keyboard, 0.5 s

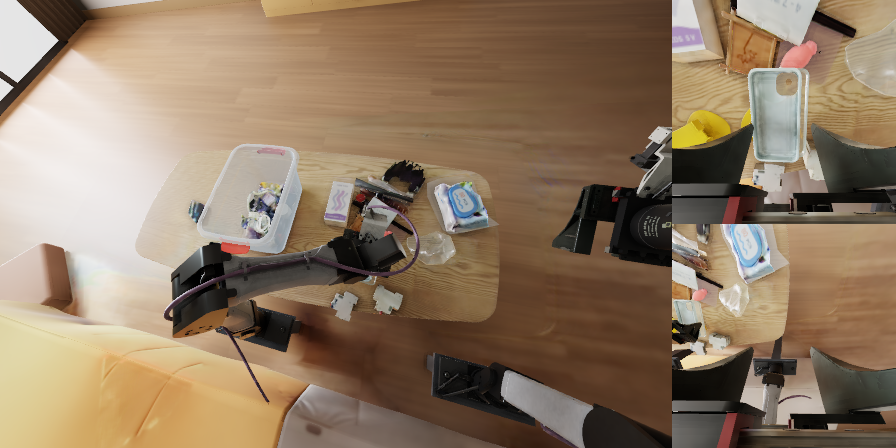R 389 413 131, 9 89 45, 98 1 -22, 87. L 19 659 191, 18 83 53, 95 -1 -31, 87. Camera 728, -10 90 42, 99 11 0

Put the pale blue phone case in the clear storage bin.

-
